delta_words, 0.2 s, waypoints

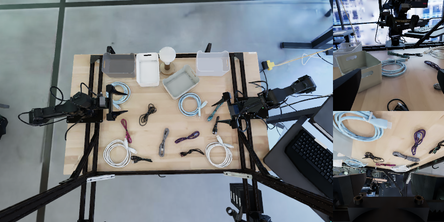R 256 761 124, -82 55 -14, 24 10 -97, 80. L -204 738 175, 100 3 5, 4 9 -99, 80. Camera 924, 0 98 18, 100 0 0

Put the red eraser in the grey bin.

R right 6 down 1 near 9 ccw 3 tipright 2 L tipaway 0
